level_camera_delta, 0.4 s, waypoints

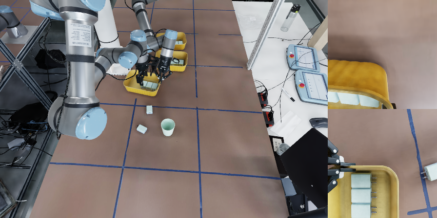R -130 874 828, 0 100 0, -27 0 -96, 78. L -32 960 898, -23 82 -52, 96 11 -26, 8. Camera 1017, -1 82 57, 100 1 0

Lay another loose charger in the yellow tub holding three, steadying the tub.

R513578379500460500500 L500500500500500500492
